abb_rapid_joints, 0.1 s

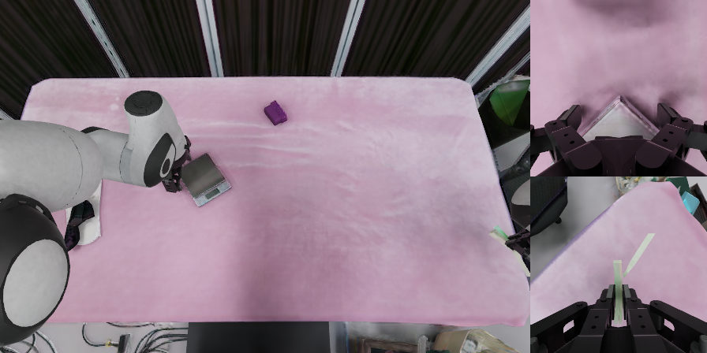R joints 2 9 -40 -137 10 143 37, 399 -556 130, 0 0 -100, -81 59 0, 8. L joints 7 30 -8 -123 9 152 -137, 560 233 10, -2 0 -100, 99 -12 -2, 85. Camera 220 -14 861, 38 2 -93, 7 -100 0
T_ROB_R: MoveAbsJ [2.3,9.4,-39.6,-136.6,9.7,143.5,37.1], vmax, fine, tool0;
T_ROB_R: g_MoveTo 8.5;
T_ROB_L: MoveAbsJ [7.2,30.4,-8.4,-123.0,9.3,152.0,-136.6], vmax, fine, tool0;
T_ROB_L: g_MoveTo 84.6;

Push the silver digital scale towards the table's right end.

T_ROB_R: g_MoveTo 0.0;
T_ROB_L: MoveAbsJ [6.3,30.1,-8.3,-123.4,9.5,152.7,-137.7], vmax, fine, tool0;
T_ROB_L: g_MoveTo 84.8;
